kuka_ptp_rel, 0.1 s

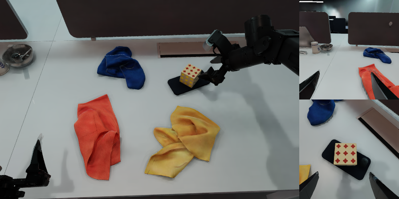R joints 1 120 104 -41 -31 -42, 521 -201 108, 40 53 -75, 78 -63 -2, 87. L joints 1 1 1 4 1 0, 246 298 175, 100 0 1, 0 -100 1, 88. Camera 80 12 593, 56 -2 -83, -4 -100 0

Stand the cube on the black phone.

R: GRIP(87.6)
